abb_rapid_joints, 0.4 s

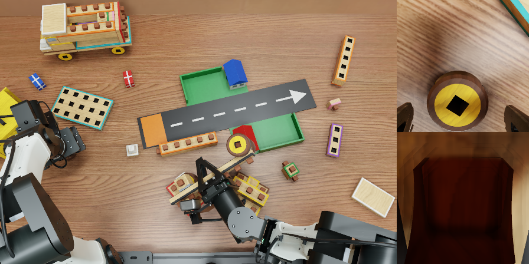R joints 68 93 12 72 37 -106, 224 22 139, 87 49 -10, -10 37 93, 27. L joints 26 97 52 -30 0 -3, 298 392 35, 24 11 -96, 47 -88 1, 76. Camera 31 40 899, 34 -1 -94, -2 -100 0
T_ROB_R: MoveAbsJ [67.8,92.6,12.0,72.1,37.2,-106.0], vmax, fine, tool0;
T_ROB_R: g_MoveTo 27.5;
T_ROB_L: MoveAbsJ [25.9,97.1,52.0,-29.9,-0.3,-2.5], vmax, fine, tool0;
T_ROB_L: g_MoveTo 75.8;

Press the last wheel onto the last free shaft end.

T_ROB_R: g_MoveTo 0.0;
T_ROB_L: MoveAbsJ [25.8,99.7,51.4,-27.2,-0.7,-2.3], vmax, fine, tool0;
T_ROB_L: g_MoveTo 75.5;
